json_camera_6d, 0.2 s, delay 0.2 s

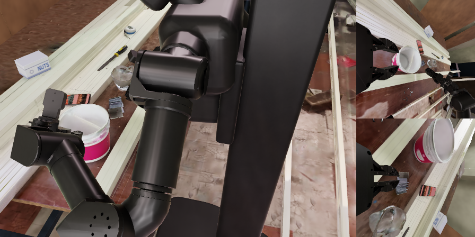R -209 -93 1394, -65 63 42, -29 -72 63, 14. L -346 46 1033, -1 -2 100, 98 22 2, 46. Camera 930, 0 -76 -66
{"right": {"position": [-0.209, -0.093, 1.394], "rotation": [-0.702, -0.281, -0.654, -0.294, -0.722, 0.626], "gripper": 0.014}, "left": {"position": [-0.346, 0.046, 1.033], "rotation": [0.218, -0.976, -0.017, 0.976, 0.218, 0.018], "gripper": 0.046}}

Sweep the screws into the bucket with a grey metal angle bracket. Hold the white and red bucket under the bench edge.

{"right": {"position": [-0.210, -0.090, 1.394], "rotation": [-0.704, -0.273, -0.656, -0.302, -0.721, 0.624], "gripper": 0.013}, "left": {"position": [-0.307, 0.039, 1.075], "rotation": [0.469, -0.883, 0.022, 0.835, 0.435, -0.338], "gripper": 0.045}}
